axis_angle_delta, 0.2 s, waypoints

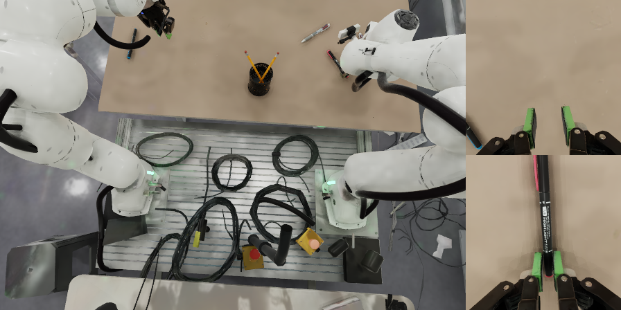R 426 -380 16, 11 8 -99, 53 -85 0, 10. L 498 305 92, 0 -13 -99, -34 -93 12, 29. Camera -161 21 983, 24 1 -97, 5 -100 0

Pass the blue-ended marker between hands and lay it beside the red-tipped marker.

right position: 0.1 0.0 -0.1; rotation: 0.36 0.27 -0.89 0.1; gripper: 0.0
left position: 2.9 5.3 -1.1; rotation: 0.39 0.80 0.45 8.9; gripper: 2.8
